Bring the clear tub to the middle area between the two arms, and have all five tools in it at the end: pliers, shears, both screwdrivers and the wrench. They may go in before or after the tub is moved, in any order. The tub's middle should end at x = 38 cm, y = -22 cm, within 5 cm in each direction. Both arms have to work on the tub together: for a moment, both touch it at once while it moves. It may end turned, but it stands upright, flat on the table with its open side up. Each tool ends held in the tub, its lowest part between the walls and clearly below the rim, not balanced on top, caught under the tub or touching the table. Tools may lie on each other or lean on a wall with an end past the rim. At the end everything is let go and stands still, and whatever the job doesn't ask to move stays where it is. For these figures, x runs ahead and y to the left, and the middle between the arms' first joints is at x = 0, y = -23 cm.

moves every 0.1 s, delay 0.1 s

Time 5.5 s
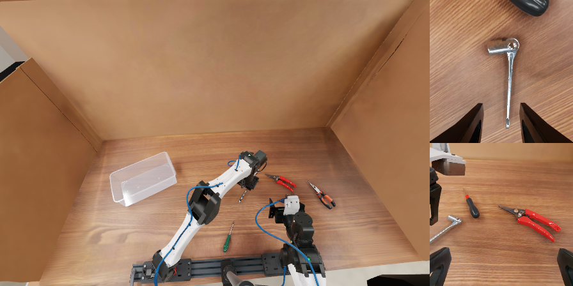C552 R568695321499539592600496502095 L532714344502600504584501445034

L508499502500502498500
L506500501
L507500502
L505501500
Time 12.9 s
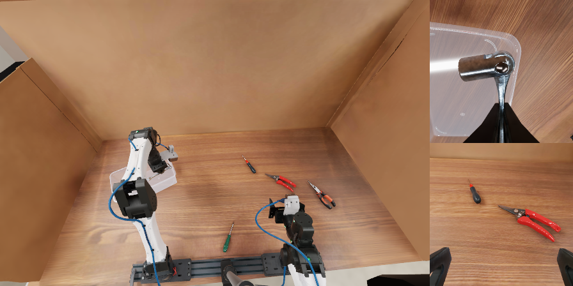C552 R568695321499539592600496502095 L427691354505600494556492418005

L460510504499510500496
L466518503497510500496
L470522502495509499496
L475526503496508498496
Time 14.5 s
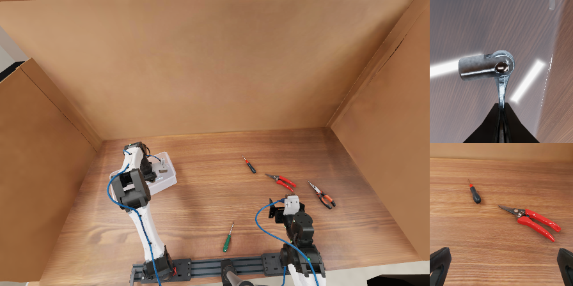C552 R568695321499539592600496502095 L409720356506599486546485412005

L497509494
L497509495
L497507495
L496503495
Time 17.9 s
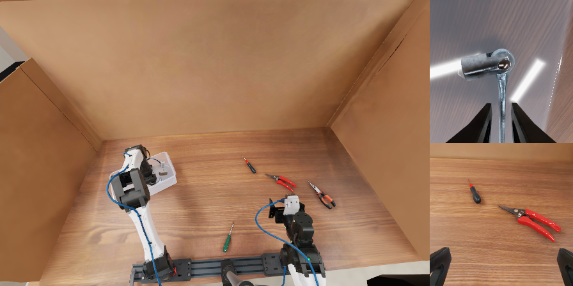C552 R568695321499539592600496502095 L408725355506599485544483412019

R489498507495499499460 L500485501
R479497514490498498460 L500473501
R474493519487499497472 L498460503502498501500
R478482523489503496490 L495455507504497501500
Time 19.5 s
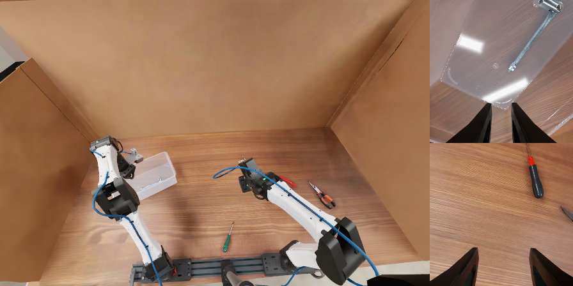C552 R531693344496587550596489526046 L387697352502600499588498453019

R456489526488493504500 L476484498507473500500
R455490526488492504500 L477486498506473499500
R454491526489491505500 L477488498507473499527
R454493526489491505500 L477490500507473499527
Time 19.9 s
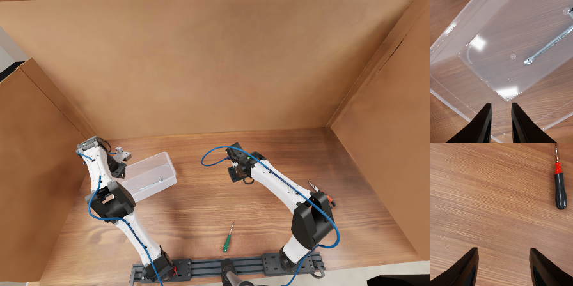C552 R520692351494594533594494533046 L379691350499600505598502479026

R455494525488490505500 L478495499507473498513
R455495524488490505500 L477494501509473498500
R465495517493492505500 L484497502506480498500
R468496515494492505500 L485498500506481497500
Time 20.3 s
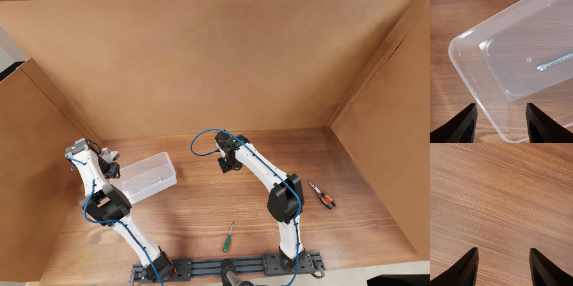C552 R509691359492598518592501539046 L371689348497599511600502505045

R471494512494492504500 L485498502507481498500
R473496513496493505500 L485499502506483498500
R480500507498495504500 L486500499505483497500
R486499502500496503500 L487501499505485497500
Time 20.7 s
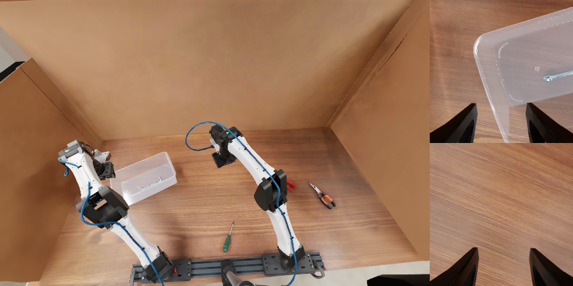C552 R502691363489599510591506542046 L366689347496599515597501522045

R490497501501496502500 L487501501505485497500
R491497500501496502500 L490502500504487497500
R491498500501497502500 L492504501503489497500
R492499500500497501500 L493507502502491497500
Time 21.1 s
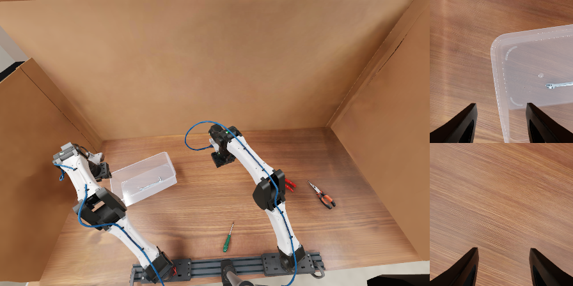C552 R501691363488599509590507543046 L363688346495598519593498536045

R493499500 L493509501502492496500
R495500500 L492511502501492497500
R498501500 L493511502501494497500
L496511503500496497500
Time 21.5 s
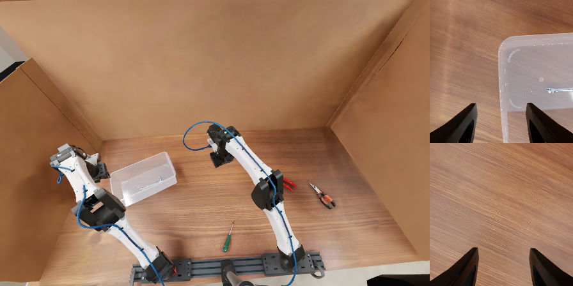C552 R499690363487599509589508545046 L361688346495598520591496542045

L497511504500498498500
L497511504
L497511504
L497512503
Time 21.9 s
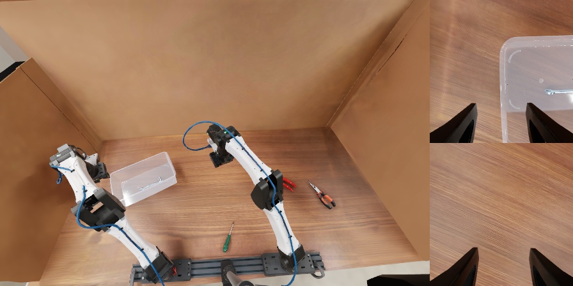C552 R499690363487599509589508545046 L361688346495598520590496544045

L497511503
L498511502
L499508501
L499503500
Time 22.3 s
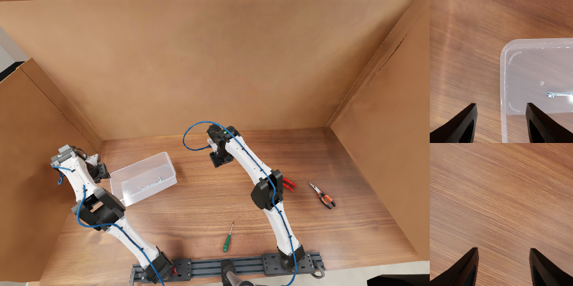C552 R499690363487599509589508545046 L360691346496598520589495544045

hold
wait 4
L501511502499500499500
L501522504
L503524502497500497500
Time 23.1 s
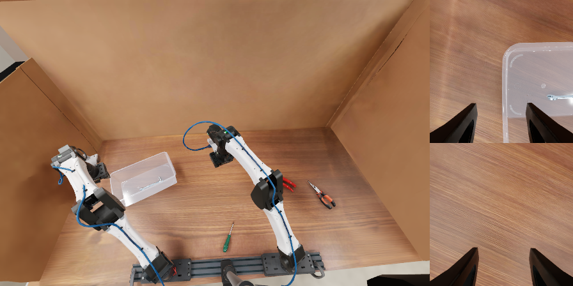C552 R499690363487599509589508545046 L359691348494597522589495545045

L508528499495500495500
L507526500496500496500
L507527501496500496500
L508527500496500496500
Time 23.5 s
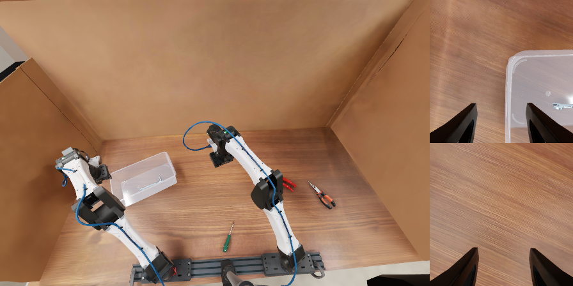C552 R499690363487599509589508545046 L358697349495598521589495545045

L508521499496500497500
L509519498496500497500
L508517499497501497500
L508518499496501497500
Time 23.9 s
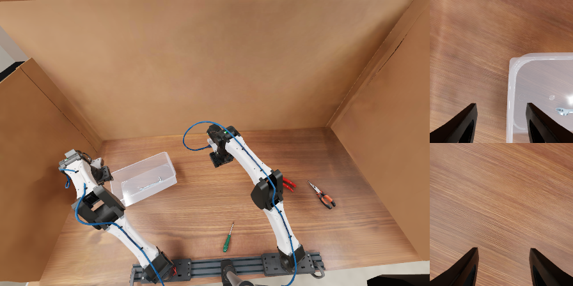C552 R499690363487599509589508545046 L358701349496598520588494546045

L508519499496501497500
L508520500496501497500
L508519500496501497500
L509516499496501497500
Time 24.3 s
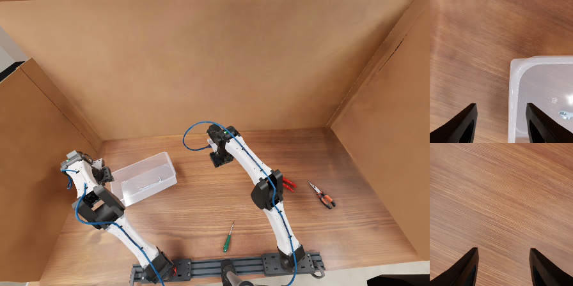C552 R499690363487599509589508545046 L357704349496598519588494546045

L509513499497501497500
L509511499497501498500
L509511499497501498500
L509510498497501498500
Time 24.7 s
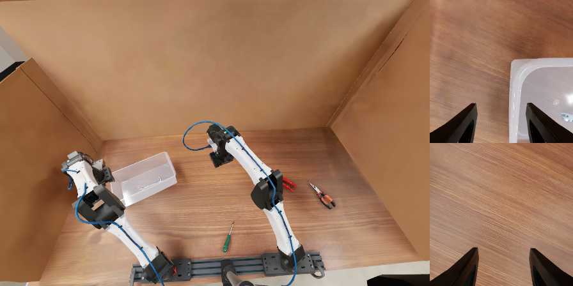C552 R499690363487599509589508545046 L357705349497598519588494547045

L509509499497501498500
L507506499
L504503500
L502503498
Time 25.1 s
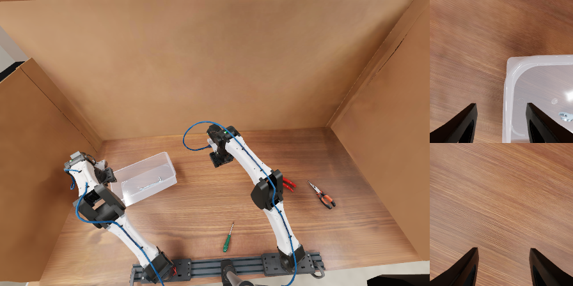C552 R499690363487599509589508545046 L359707349499598518589493546045

L500502498
L500501498
hold
hold
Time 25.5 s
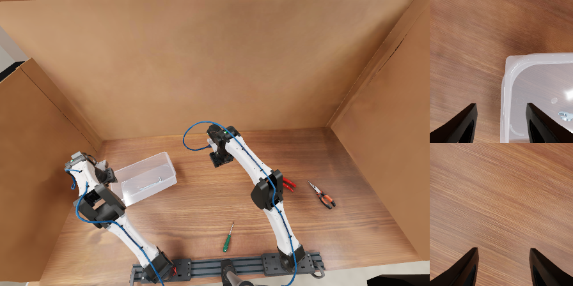C552 R499690363487599509589508545046 L360708349499599517589493546045

L499500499500500500460
L500500499500500500460
L500500499500500500477
L499500499500500500493
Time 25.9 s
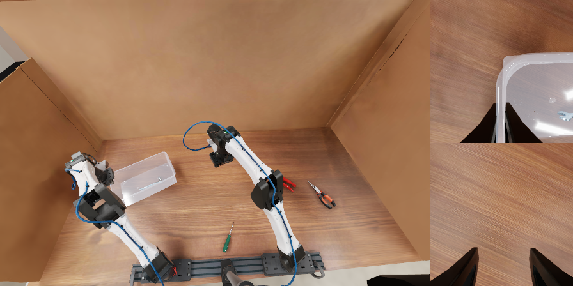C552 R499690363487599509589508545046 L360708349500598517589492546007

L499500499500500500494
L499500499500500500494
L510500498
L521500498
L534500496
